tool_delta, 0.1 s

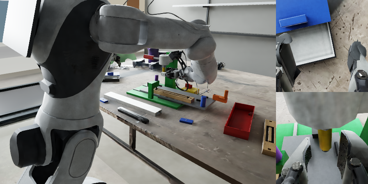R 150 314 1117, -70 15 70, 71 0 71, 35. L -164 340 1397, 14 84 52, 99 -10 -9, 64. Camera 445, 0 36 93, 100 0 0

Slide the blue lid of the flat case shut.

R500500500500500500501 L524461522520487487499
